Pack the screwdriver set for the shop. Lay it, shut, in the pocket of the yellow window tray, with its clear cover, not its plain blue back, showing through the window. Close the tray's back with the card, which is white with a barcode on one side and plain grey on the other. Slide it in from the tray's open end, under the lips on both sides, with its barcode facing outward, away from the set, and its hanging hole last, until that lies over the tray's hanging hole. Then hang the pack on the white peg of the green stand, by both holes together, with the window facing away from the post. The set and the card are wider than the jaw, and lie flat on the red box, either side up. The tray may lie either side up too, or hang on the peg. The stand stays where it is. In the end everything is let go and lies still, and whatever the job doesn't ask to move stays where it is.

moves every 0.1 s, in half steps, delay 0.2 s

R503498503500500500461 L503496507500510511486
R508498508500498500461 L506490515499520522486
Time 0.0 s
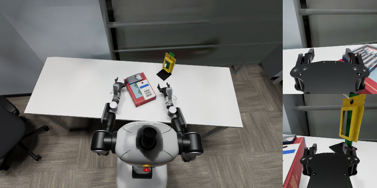C563 R550791421480504598402498480066e582779278 L464790432518498598402498518066e440782288

R510496513500496500474 L504486520498522527491
R515496515500496500492 L506484519500522526500
R519494518 L506486519501524528500
R519494520500496500500 L506488519499524529500
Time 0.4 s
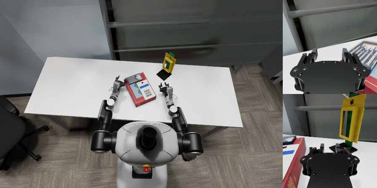C563 R551791422478504598402498478029e583779279 L465788435531502595406485531053e434780292

R521494524502494499500 L502492514518516558500
R525494524502494499500 L499494507539510588500
R527492528500492500500 L502502499543510597500
R528490530500492500500 L502502499543510597500
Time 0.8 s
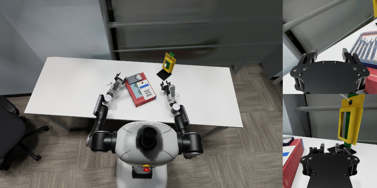C563 R554790426475503597403498475028e585778283 L466786438541507591423450539053e425776298

R530490531502492499500 L502500499545510596500
R530492531503492501500 L502500499546510598500
R533492532501492502500 L500502500544508599500
R530492531500492500500 L502500499543510597500
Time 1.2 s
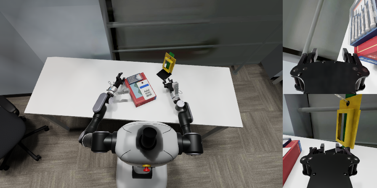C563 R559789431468503595405497468028e589777289 L466786438542507591481403517053e415770302

R530492531502492499500 L512500503526518565500
R530492531502490499500 L521502508506526539500
R531492532500492500500 L517502515500526530500
R533490532503492501500 L515502515500524530500
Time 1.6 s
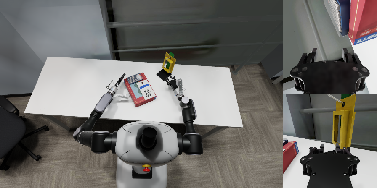C563 R564788437461502592408497461028e592775296 L468787438547511588537407492053e409764306

R530490531503490501500 L517504515500526530500
R533492532500492500500 L517502515500526530500
R528490530500494500500 L515500515500524530500
R526490526502494499500 L517500515499526529500
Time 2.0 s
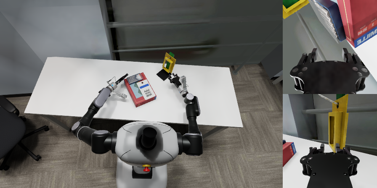C563 R569787443455502589411497455028e595771304 L473789440559524577554417484053e407758314

R524492525502492499500 L517500515501526528500
R524494525501492502500 L518500516501526528500
R520494522 L521504515499526529500
R516496517500496500500 L520502516500522526500
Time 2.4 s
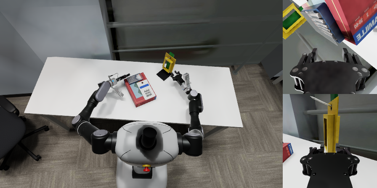C563 R574786448450501586414497450028e597768312 L476791442566538564566430473053e408753323

R508496509 L514498512501516517500
R508496508 L509502507502510510500
R504498505 L506510504501506508500
R504498505 L507514501499506507500
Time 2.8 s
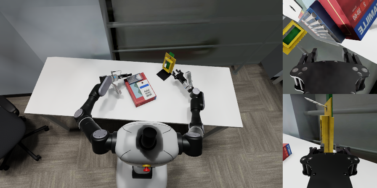C563 R577785450448501585415497448028e597764317 L479791444568549555572441463053e411748331

R504496505500498500500 L505514502499506507500
R502496504 L506512504501506506500
R503496503 L505506502
hold
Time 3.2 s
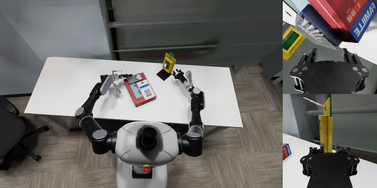C563 R577785451447501585415497447028e597764318 L480794444568552552573445460053e413747334

hold
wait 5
R488500514 L502508499
R479500528 L502516499
R474500535 L502522499
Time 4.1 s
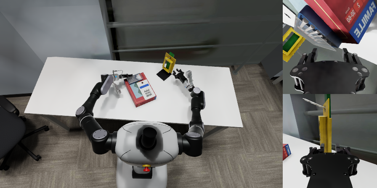C563 R577785452447501585415497447028e597763320 L481795444568553551573446459053e414746335

R476500536 L499526498
R482500525500500500488 L493516494
R488498514500500500488 L485512491
R483500496501500497493 L475510487
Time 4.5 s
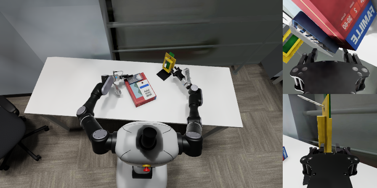C563 R573785458447501585415497447026e593760326 L481797445568552551573445459053e414747335

R473500483 L467510484
R480504483499500498483 L459512480
R492508491499500498483 L459512480
R498506496499500498490 L470510487
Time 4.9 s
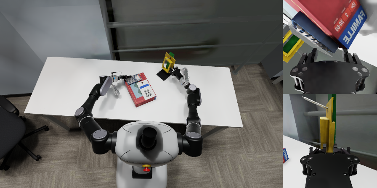C563 R570784458447500585415498447014e593761325 L477797443569552551573445458053e412747333

R499506498499500498491 L476510489
R499508498499500498491 L475510487
R499508498 L473510488
R499506498 L478512490
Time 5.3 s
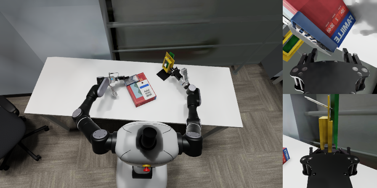C563 R569784457447500585415498447010e593762324 L473797440568552551573445458053e408746330

R499506498 L486510493
R499506498 L486510493
R499506498 L483510490
R499506498 L480510489
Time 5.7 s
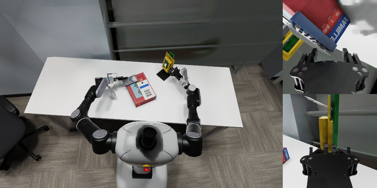C563 R569784457447500585415499447010e593762324 L470797439568552551573445458053e407746329

R499504498 L483510490
R499504498 L489510494
R499504498 L492510497
R500504500 L494510496
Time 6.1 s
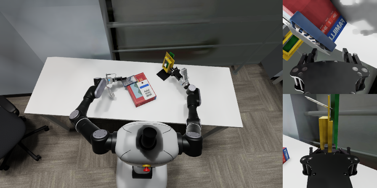C563 R569784457447500585415499447010e593762324 L468797438568552551573445458053e405745328

L494510496
L494510496
L495510498
L495510498
L495508498
L497508497
L497508497
L495508498
L497508497
L497508497
L495508498
L497508497
L497508497
L497508497
R492496491492500506491 L497494497498500501513
R483490481486498508491 L495480498498500501513
R475484472486492513491 L496482491492498486508
R470480469486486519491 L501484487487498469500
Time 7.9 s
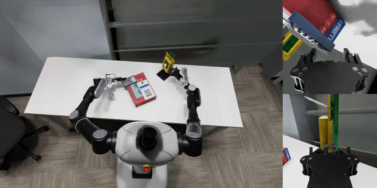C563 R568784456447503585415495447010e593763322 L466798437568553551573445460061e405745327

R469478472489482520491 L497494484484496463500
R471478473490482517491 L497496484485496465500
R474476474493486514491 L502494484486496462500
R474474474495490509491 L500494485486496462500
